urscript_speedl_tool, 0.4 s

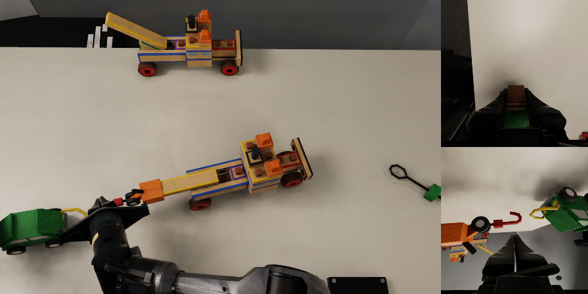R -235 743 225, -38 63 68, -91 -16 -37, 1. L -470 786 171, 10 99 5, -23 -3 97, 32. Camera 865, 1 90 43, 100 -1 0

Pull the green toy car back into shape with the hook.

speedl(in_tool([-0.003, -0.001, -0.003, 0.00, -0.01, 0.00]), a=5) # right
rq_move(255) # right
speedl(in_tool([-0.019, -0.001, 0.020, -0.02, 0.01, 0.00]), a=5) # left
rq_move(206) # left
